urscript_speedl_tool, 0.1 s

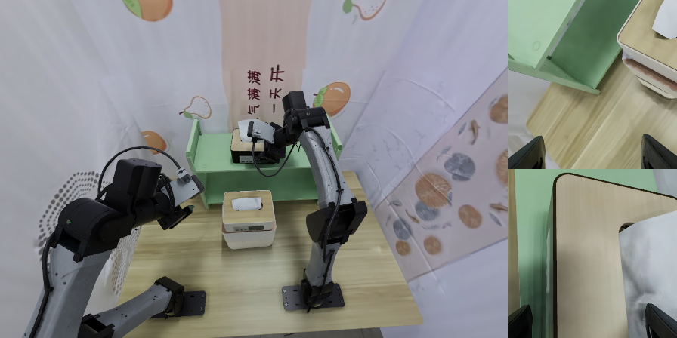R 17 496 513, -62 71 32, 8 -35 93, 74. L -192 477 303, 23 73 64, 60 42 -68, 61. Camera 834, -1 76 65, 100 1 0

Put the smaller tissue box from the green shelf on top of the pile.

speedl(in_tool([-0.004, 0.005, 0.065, 0.12, -0.01, 0.03]), a=5) # right
rq_move(60) # right
speedl(in_tool([0.000, 0.000, 0.000, 0.00, 0.00, 0.00]), a=5) # left
rq_move(94) # left
